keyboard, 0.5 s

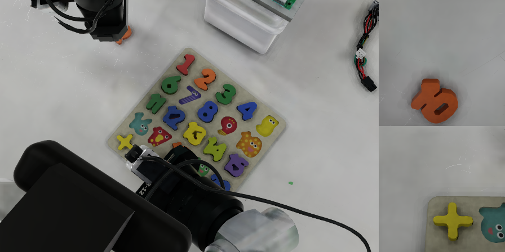R -72 796 78, -63 58 52, 63 -1 78, 0. L -126 759 326, 1 100 1, -2 -1 100, 57. Camera 826, 0 98 18, 100 0 0

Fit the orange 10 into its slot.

L> a1 f44 s1 j1
